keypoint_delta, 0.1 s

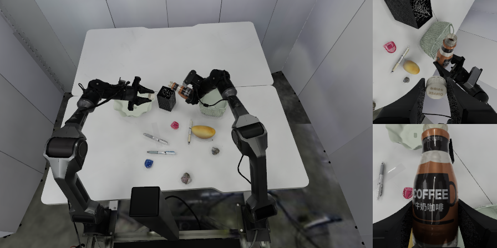R 11 784 627, -50 83 26, 43 -2 90, 56. L -164 708 570, 80 52 30, 34 -80 49, 30. Camera 963, -1 86 52, 100 1 0

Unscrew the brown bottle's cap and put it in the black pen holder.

R512492502528503547503507469 L515494514484540481498491517
